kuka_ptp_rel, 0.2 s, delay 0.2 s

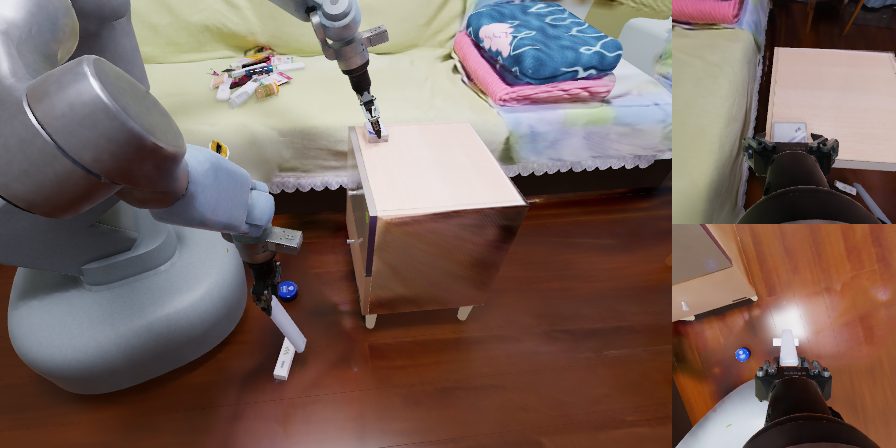R joints -42 25 -49 98 130 1 43, 194 -346 -167, 1 -2 -100, -62 -79 1, 40. L joints -18 -86 71 -62 -133 34 -52, 603 -93 59, 33 -10 -94, -32 -95 -1, 102. Camera 116 -845 543, 32 66 -68, 90 -44 -1

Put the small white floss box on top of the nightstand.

R: PTP_REL {A1 0.01, A2 -4.86, A3 0.10, A4 5.60, A5 -5.14, A6 4.22, A7 -0.83}
R: GRIP(0.0)
L: PTP_REL {A1 -2.39, A2 2.27, A3 0.09, A4 -4.76, A5 -3.37, A6 -0.88, A7 -2.63}
L: GRIP(102.9)
